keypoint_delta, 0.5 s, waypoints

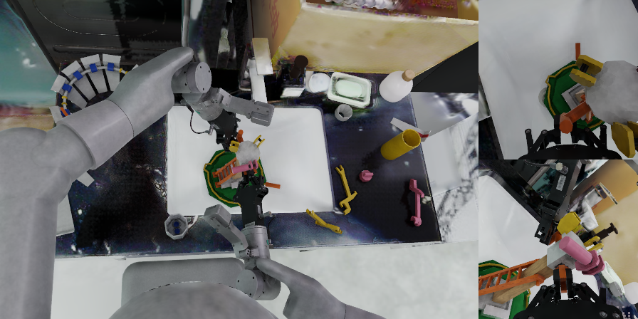R 142 822 233, -7 16 98, 63 -76 17, 7. L 113 849 335, 50 86 -13, -24 0 -97, 12. Camera 881, 14 94 31, 99 -15 0

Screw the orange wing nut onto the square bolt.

R509491503488501498487522497 L499500501504500511498500488
